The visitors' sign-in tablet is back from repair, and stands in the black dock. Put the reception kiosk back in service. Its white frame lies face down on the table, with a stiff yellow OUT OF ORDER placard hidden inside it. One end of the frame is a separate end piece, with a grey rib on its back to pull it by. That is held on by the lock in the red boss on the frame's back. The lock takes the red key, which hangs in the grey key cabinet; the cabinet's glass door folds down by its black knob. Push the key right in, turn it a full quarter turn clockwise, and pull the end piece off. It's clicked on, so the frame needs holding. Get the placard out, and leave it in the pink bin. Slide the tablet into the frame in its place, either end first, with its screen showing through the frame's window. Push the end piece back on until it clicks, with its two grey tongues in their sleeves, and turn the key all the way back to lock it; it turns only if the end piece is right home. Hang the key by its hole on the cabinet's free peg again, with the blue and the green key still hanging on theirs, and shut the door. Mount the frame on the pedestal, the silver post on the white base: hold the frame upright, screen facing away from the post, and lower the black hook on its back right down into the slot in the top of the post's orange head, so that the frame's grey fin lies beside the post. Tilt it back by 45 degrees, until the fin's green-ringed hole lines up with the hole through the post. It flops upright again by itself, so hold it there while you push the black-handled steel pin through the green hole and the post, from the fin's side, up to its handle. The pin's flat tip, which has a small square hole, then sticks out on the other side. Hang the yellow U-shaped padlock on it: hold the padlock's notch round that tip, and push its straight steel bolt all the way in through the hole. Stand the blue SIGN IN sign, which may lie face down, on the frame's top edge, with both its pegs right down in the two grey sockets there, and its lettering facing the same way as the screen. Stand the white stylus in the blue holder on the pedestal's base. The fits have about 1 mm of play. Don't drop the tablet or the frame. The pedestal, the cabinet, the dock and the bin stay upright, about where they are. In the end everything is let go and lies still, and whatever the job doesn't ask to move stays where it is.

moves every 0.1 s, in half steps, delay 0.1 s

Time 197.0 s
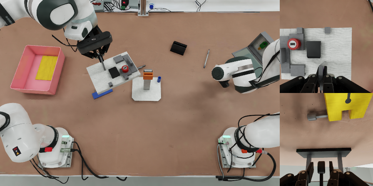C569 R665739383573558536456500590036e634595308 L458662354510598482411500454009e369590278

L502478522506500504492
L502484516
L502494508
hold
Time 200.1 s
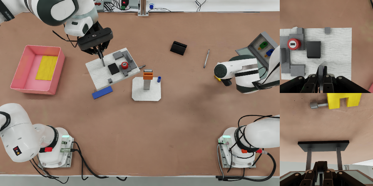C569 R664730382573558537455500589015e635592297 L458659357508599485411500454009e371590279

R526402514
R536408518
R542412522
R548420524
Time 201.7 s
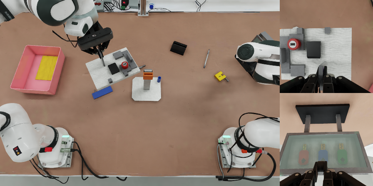C569 R681702391573557537455500589015e641589276 L458659357508599485411500454009e371590279

R526492514
R522494512
R520496512
R518496510
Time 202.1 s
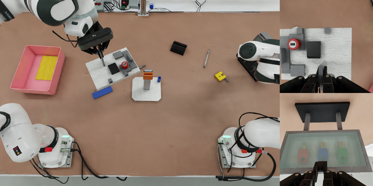C569 R683701392573558537455500589015e641589276 L458659357508599485411500454009e371590279

R514498508
R508500506
R504502504
R502504504
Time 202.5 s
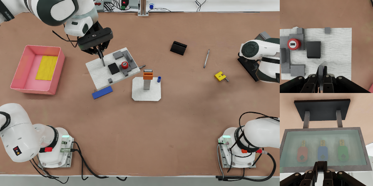C569 R684701392573558537455500589015e641589276 L458659357508599485411500454009e371590279

R500504502
R498504502
R498504502
R498504502498502500521
R498504502498502500521
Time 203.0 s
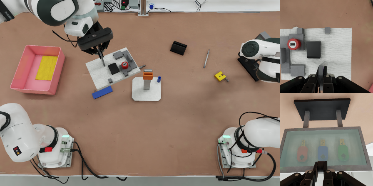C569 R685701393573558536455500590015e641589277 L458659357508599485411500454009e371590279

R498504502498502500521
R496506502498500500513
R492508502
R490506500
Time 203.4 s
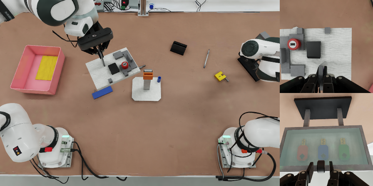C569 R686701393574557536456501590036e641589278 L458659357508599485411500454009e371590279

R490502498
R490500500
R490500500
R492500498
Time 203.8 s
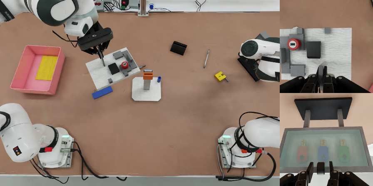C569 R686701393574557535456501590036e641589278 L458659357508599485411500454009e371590279

R494500498
R496500498
R496500496
R476482486
R456466476
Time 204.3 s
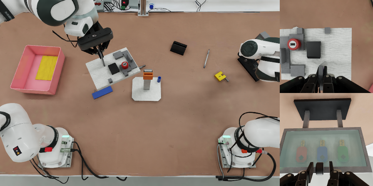C569 R684702393574558535456501590036e641589278 L458659357508599485411500454009e371590279

R438448466
R432430456
R422418448506498496500
R412414444512496496500
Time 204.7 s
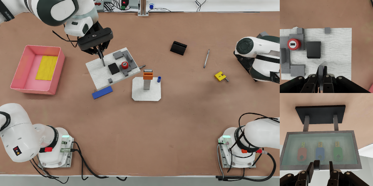C569 R673696391573559535456500590036e641589272 L458659357508599485411500454009e371590279

R414418444516494496500
R420426448516494496500
R428434450518494496500
R454450460514496496500
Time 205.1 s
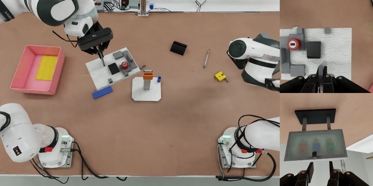C569 R658686387571556542453494588036e641590260 L458659357508599485411500454009e371590279

R454454464514496498500
R450454464516498498500
R438448464520496498500
R428444464522496498500
